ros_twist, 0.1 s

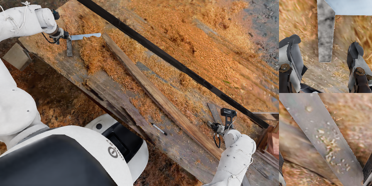R 574 -312 2, 31 21 -93, 57 -82 1, 118. L 233 697 72, 8 12 -99, 83 -56 0, 61. Camera 232 10 959, 13 14 -98, 74 -67 0

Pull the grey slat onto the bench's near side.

right_twist: {linear: {x: -0.018, y: 0.010, z: -0.004}, angular: {x: -0.07, y: 0.10, z: 0.12}}
right_gripper: {position: 0.116}
left_twist: {linear: {x: 0.000, y: 0.000, z: 0.000}, angular: {x: 0.00, y: 0.00, z: 0.00}}
left_gripper: {position: 0.061}
